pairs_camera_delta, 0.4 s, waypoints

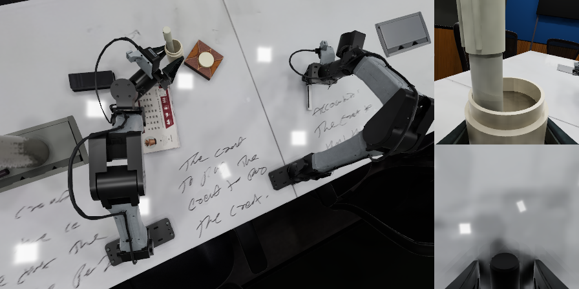R 353 -254 882, -22 -9 97, 97 0 23, 42. L -123 -256 651, 72 -69 8, 70 71 -7, 49. Camera 775, 22 -7 -97

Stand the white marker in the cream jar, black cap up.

R: position x=+0 y=-1 z=+0 rotation rx=+0.2 ry=+0.1 rz=+0.1 grip=-5 | L: position x=+0 y=+0 z=+0 grip=-42
